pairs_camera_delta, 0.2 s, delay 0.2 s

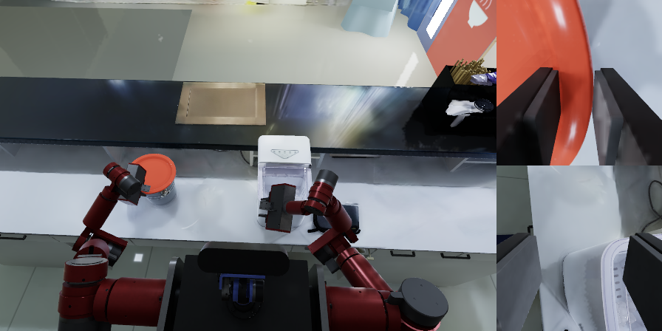R 59 152 1010, -44 13 89, 16 -96 22, 46. L -453 111 1218, 3 34 94, -13 93 -34, 18. Camera 1285, -1 -55 -84

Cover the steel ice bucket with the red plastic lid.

R: position x=+0 y=+0 z=+0 grip=-1 | L: rotation rx=+0.0 ry=-0.2 rz=-0.4 grip=+22
